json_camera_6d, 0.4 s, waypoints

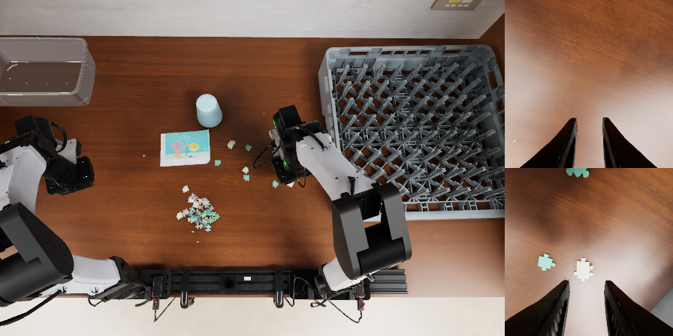R 107 18 875, 2 31 95, 93 -35 10, 31. L -433 42 835, -3 31 95, 94 -32 13, 23. Camera 885, 1 -30 -95
{"right": {"position": [0.107, 0.018, 0.875], "rotation": [-0.366, -0.883, 0.295, 0.931, -0.353, 0.097], "gripper": 0.031}, "left": {"position": [-0.433, 0.042, 0.835], "rotation": [-0.345, -0.896, 0.280, 0.938, -0.321, 0.129], "gripper": 0.023}}

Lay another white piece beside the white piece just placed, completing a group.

{"right": {"position": [0.106, 0.026, 0.891], "rotation": [-0.292, -0.909, 0.296, 0.957, -0.277, 0.090], "gripper": 0.031}, "left": {"position": [-0.432, 0.043, 0.835], "rotation": [-0.344, -0.896, 0.280, 0.938, -0.320, 0.129], "gripper": 0.023}}
